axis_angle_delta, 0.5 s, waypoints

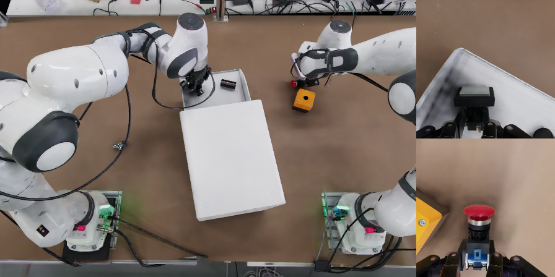R 580 -390 29, -1 0 -100, 96 26 -1, 29. L 465 99 181, 0 3 -100, 64 -77 -2, 23. Camera -43 38 1056, 32 2 -95, 0 -100 -2

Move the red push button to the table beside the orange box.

right position: 0.2 0.0 -0.1; rotation: -0.02 -0.96 0.29 0.3; gripper: 0.5
left position: -0.4 -0.3 -0.6; rotation: -0.99 0.13 0.00 1.4; gripper: 0.0
